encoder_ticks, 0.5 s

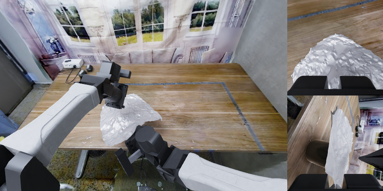R joints 52 89 48 10 10 -84, 330 49 150, 67 55 -50, 39 32 87, 2. L joints -15 103 93 -46 0 0, 416 135 176, 55 -16 -82, -27 -96 0, 0. Camera 41 21 657, 68 2 -73, 1 -100 -2
2634,3062,2596,2166,2164,1096,2,1873,3216,3108,1527,2052,2051,0

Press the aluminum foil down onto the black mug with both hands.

2635,3050,2596,2183,2151,1087,0,1873,3216,3109,1527,2051,2051,0
